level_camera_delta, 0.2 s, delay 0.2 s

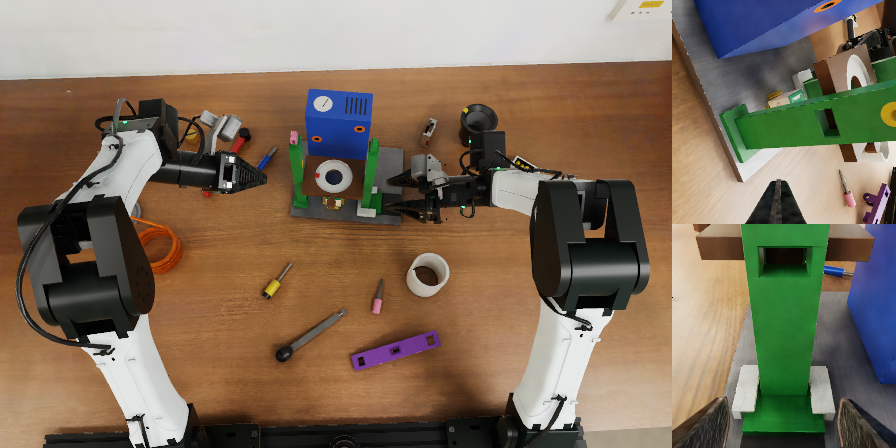R 112 734 356, -96 27 8, 9 0 100, 51. L -131 686 363, 85 51 13, 51 -77 -38, 2. Camera 787, 1 93 37, 100 -1 0

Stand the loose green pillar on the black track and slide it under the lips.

R500500500500500500501 L518545512487497505501
